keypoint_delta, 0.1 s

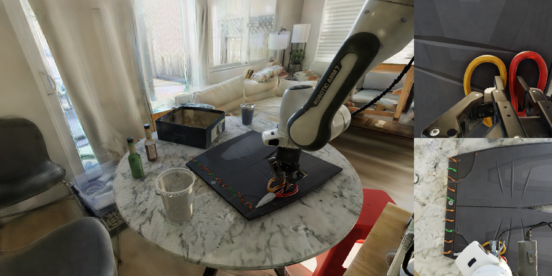R 257 480 560, 1 100 -1, 60 -1 -80, 22. Camera 515, -1 45 89, 100 3 0

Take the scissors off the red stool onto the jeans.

R496499507509500486484501520
